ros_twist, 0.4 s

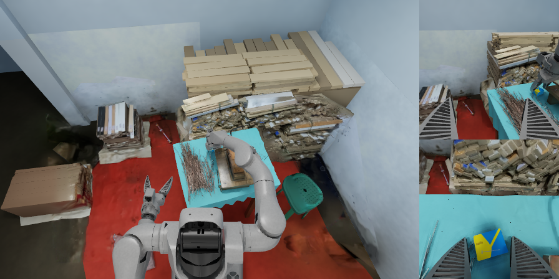R 689 -46 37, 43 -2 -90, 22 -97 13, 73. L 348 248 254, 94 -2 -33, -3 -100 -1, 119. Camera -130 -29 1353, 55 1 -83, 1 -100 0

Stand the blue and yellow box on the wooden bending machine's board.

right_twist: {linear: {x: -0.002, y: -0.001, z: -0.019}, angular: {x: 0.00, y: 0.00, z: 0.00}}
right_gripper: {position: 0.074}
left_twist: {linear: {x: 0.000, y: 0.000, z: 0.000}, angular: {x: 0.00, y: 0.00, z: 0.00}}
left_gripper: {position: 0.119}
